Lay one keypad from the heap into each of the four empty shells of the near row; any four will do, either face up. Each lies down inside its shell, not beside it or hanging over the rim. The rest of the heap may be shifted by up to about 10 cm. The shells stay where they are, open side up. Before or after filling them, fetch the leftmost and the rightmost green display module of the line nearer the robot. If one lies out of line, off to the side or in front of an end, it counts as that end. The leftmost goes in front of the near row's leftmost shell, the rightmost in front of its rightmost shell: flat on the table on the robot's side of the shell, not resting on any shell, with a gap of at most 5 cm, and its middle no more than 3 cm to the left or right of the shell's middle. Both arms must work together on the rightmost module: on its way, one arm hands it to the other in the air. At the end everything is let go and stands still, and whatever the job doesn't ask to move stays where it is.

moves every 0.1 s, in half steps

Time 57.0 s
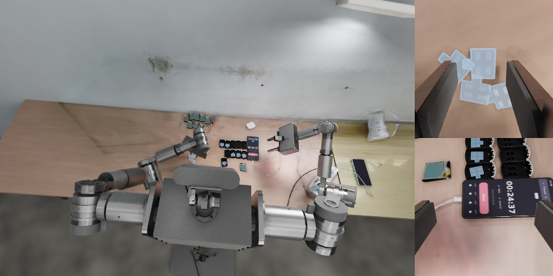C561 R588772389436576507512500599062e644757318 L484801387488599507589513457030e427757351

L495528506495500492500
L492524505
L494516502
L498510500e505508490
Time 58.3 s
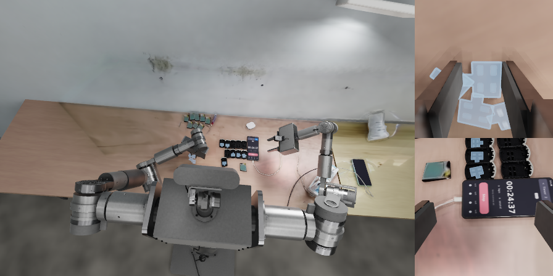C561 R588772389436576507512500599062e644757318 L484806388492600505589510456023e425760349

hold
L498488498
L498474498
L512456503498510498500
L524442504498520494500
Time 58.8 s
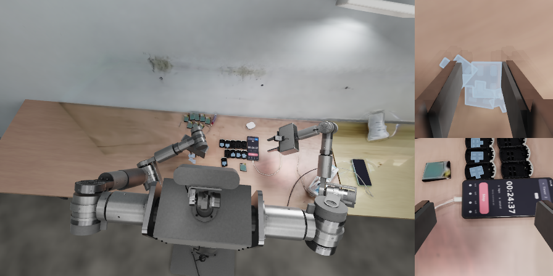C561 R588772389436576507512500599062e644757318 L484801387492600504587509452023e426757351

L547460508497538490500
L567486510497554488500
L579494513499566486500
L591494512499576484500
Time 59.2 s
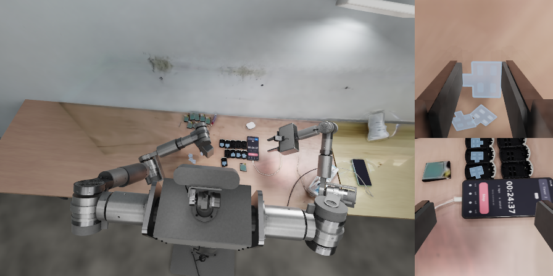C561 R588772389436576507512500599062e644757318 L497797389502600503563501422023e429752356

L589496513501578484500
L592496514504576482500
L583498511507564483500e535474507
L573500510507554487500e540480499
